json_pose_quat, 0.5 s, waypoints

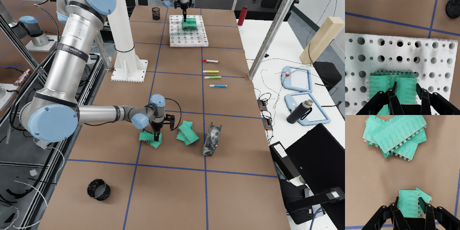R 298 -615 20, -5 -12 -99, 4 -99 12, 65. L 427 701 95, 10 7 -99, -11 99 6, 60. Camera 419 -1140 1004, -3 57 -82, 100 7 1
{"right": {"position": [0.298, -0.615, 0.020], "rotation": [0.059, 0.998, 0.020, -0.027], "gripper": 0.065}, "left": {"position": [0.427, 0.701, 0.095], "rotation": [0.053, -0.053, 0.997, 0.034], "gripper": 0.060}}

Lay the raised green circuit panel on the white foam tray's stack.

{"right": {"position": [0.298, -0.614, 0.013], "rotation": [0.058, 0.998, 0.021, -0.027]}, "left": {"position": [0.427, 0.701, 0.088], "rotation": [0.052, -0.053, 0.997, 0.035], "gripper": 0.026}}
